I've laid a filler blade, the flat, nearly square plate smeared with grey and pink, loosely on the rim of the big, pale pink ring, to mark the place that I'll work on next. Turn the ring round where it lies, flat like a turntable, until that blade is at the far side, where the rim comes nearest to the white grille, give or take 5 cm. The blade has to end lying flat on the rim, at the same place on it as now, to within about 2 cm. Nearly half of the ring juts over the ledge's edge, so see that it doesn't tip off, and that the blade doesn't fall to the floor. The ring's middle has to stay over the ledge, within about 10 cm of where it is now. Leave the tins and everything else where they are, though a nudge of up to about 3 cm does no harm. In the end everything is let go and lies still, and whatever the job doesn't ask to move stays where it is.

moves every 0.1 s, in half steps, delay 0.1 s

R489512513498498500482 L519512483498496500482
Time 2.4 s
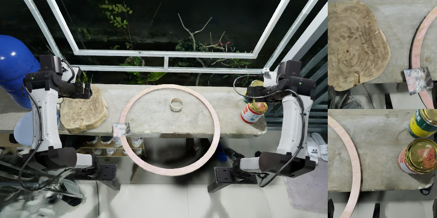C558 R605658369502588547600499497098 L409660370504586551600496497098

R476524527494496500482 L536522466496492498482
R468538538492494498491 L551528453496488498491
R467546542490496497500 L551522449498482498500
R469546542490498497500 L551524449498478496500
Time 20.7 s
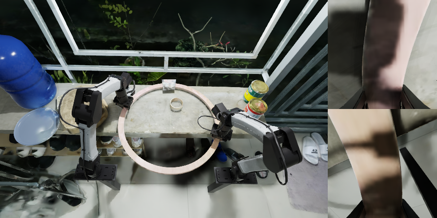C558 R575728346499600494591499458032 L446730393502600500595498470033

R502518496 L505506514502506502490
R504518496 L505510512500506502490
R504518496 L505514510500506500490
R504518496500498498490 L505514510500506500490
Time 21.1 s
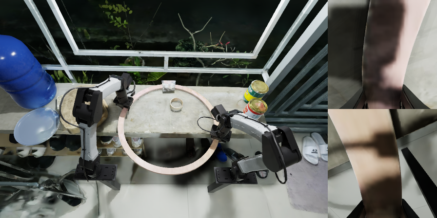C558 R575730346498600495591500458032 L445731393501600499595499470033

R504520494 L505516508498506500490
R504518492 L504516506498506500490
R503514490 L504512504498506500490
R503512488 L504510502498506500490
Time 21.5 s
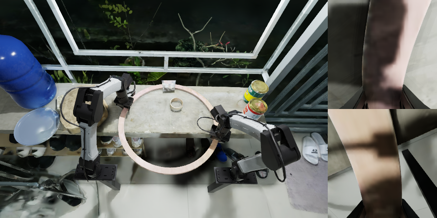C558 R575732347498600496591500458032 L445733394501600500595499470033

R503510488 L504510500496506500490
R503510488 L504510500496506500490
R503510488 L504508500498506500490
R503508488 L504508500498506500490
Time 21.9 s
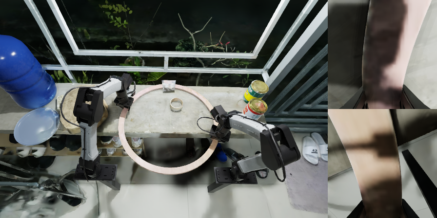C558 R575732347498600496591500458032 L445733394501600500595499470033

R503506488 L504504500498506500490
R503506488 L504504502
R505506488 L504504502
R505506488 L504504500
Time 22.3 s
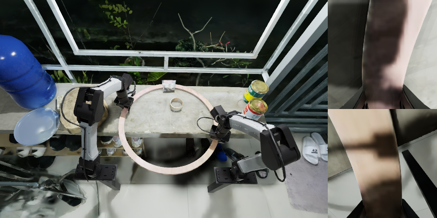C558 R575733347499600496591500458032 L445733394501600500595499470033

R505506488 L502504500
R503506488 L502504500
R503498488498496500540 L504496500500504500540
R505492488498496500540 L502490500500504500540
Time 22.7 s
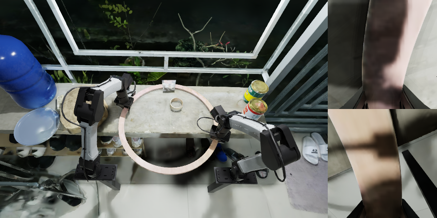C558 R575733347499600496591500458039 L445733395501600499595499469040

R502456494498498500533 L502456498500500500532
R498422500502500500510 L502420502502494500509
R491398519508502502505 L502400506504490498500
R488392529514502505500 L501392510508488498500
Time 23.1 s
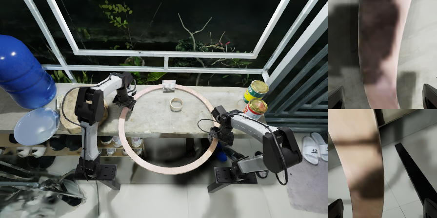C558 R577727343501600490592495460080 L445728394500600495593498463079

R491426523512502505500 L502418508510488499500
R491458519510502505500 L502444508512488499500
R493478514508502502500 L498462502510488499500
R495480512506502502500 L498464500508488498500
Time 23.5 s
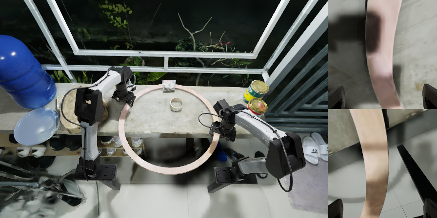C558 R576718345500600493592498460080 L446721395501600496593498463079

R495480512506502502500 L498464498508488498500
R495480512506502502500 L498464500508486498500
R495484510506502502500 L498468500508488498500
R498490506 L498480500506488500500
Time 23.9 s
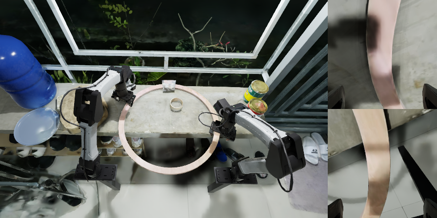C558 R576717346499600495592499460080 L446718395501600498593498464079

R498494502 L498494500502492500500
L498502498
L498506498
L498506498
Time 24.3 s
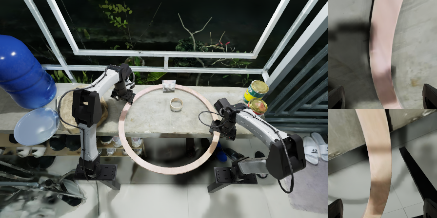C558 R575716346499600496592500460080 L446716395502600500595498467079

L498504498
L498504498
L498506498
L498504498
L498504498
L498504498
L498504498
L498504498
L498504498
L498504498
L498504498
L498504498
L498504498
hold
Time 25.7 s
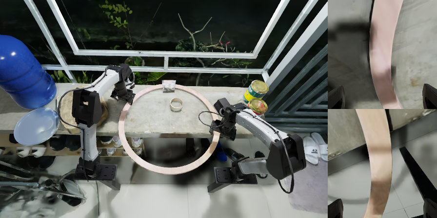C558 R575716346499600496591500459080 L446716395502600500595498468079

hold
hold
hold
hold
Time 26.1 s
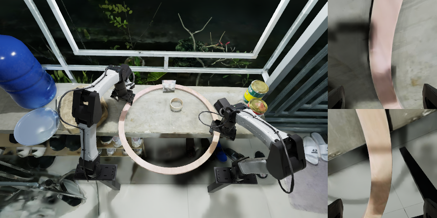C558 R575716346499600496591500459080 L446716395502600499595498468079

hold
hold
hold
hold
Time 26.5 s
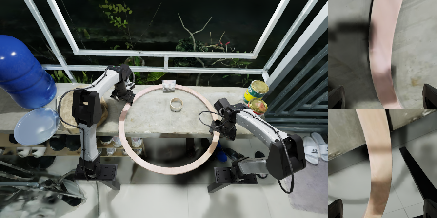C558 R575716346499600496591500459080 L446717395502600499595498467079

hold
hold
hold
hold
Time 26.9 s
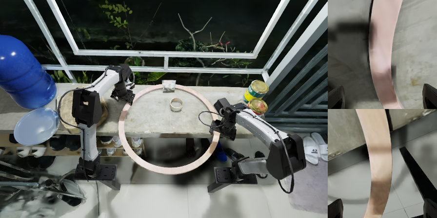C558 R575716346499600496591500459080 L446717395502600499595498467079

done
